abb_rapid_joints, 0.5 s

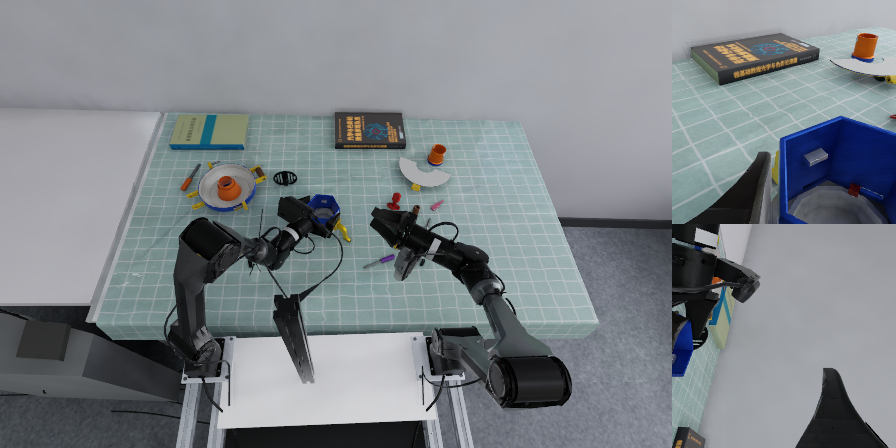R joints 1 58 -26 -76 -60 -34, 227 -114 300, 53 85 1, -6 3 100, 39. L joints -40 113 -40 -3 -57 1, 385 16 109, 80 -56 -22, -58 -82 0, 99. Camera -194 -8 968, 52 -2 -85, -1 -100 2
T_ROB_R: MoveAbsJ [0.5,57.9,-26.2,-75.6,-59.8,-33.8], vmax, fine, tool0;
T_ROB_R: g_MoveTo 39.1;
T_ROB_L: MoveAbsJ [-39.8,113.1,-40.4,-3.1,-56.8,1.4], vmax, fine, tool0;
T_ROB_L: g_MoveTo 98.6;

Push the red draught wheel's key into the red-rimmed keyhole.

T_ROB_R: g_MoveTo 39.5;
T_ROB_L: MoveAbsJ [-40.1,101.9,-32.7,-3.9,-50.5,2.1], vmax, fine, tool0;
T_ROB_L: g_MoveTo 98.7;
